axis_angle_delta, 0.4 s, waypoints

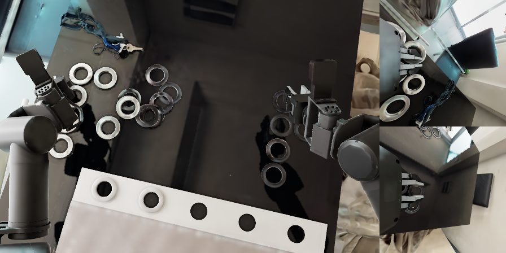R 545 -186 126, 64 18 -75, 28 -96 1, 30. L 462 447 41, 49 46 -74, 68 -74 -1, 13. Camera 185 3 968, 25 6 -97, 22 -98 0

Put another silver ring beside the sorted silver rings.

right position: 0.0 0.0 0.0; gripper: 3.0
left position: 0.1 -0.4 -0.1; rotation: -0.97 -0.24 0.06 0.5; gripper: 0.0
